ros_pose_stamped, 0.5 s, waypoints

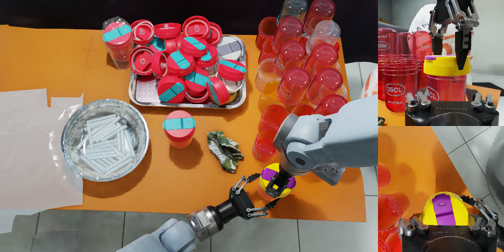R 357 -227 109, 0 0 -100, -82 58 0, 82. L 357 -226 61, 47 -88 -2, -88 -47 0, 72. Camera 115 2 1086, 37 0 -93, -1 -100 0
right_pose: {position: {x: 0.3566, y: -0.2268, z: 0.1086}, orientation: {x: -0.459, y: 0.888, z: 0.001, w: 0.001}}
right_gripper: {position: 0.0820}
left_pose: {position: {x: 0.3567, y: -0.2258, z: 0.0612}, orientation: {x: 0.612, y: -0.366, z: 0.602, w: 0.359}}
left_gripper: {position: 0.0720}

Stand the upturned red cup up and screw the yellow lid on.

right_pose: {position: {x: 0.3557, y: -0.2268, z: 0.1084}, orientation: {x: -0.282, y: 0.959, z: 0.001, w: 0.000}}
right_gripper: {position: 0.0716}
left_pose: {position: {x: 0.3567, y: -0.2265, z: 0.0648}, orientation: {x: 0.606, y: -0.364, z: 0.607, w: 0.363}}
left_gripper: {position: 0.0609}
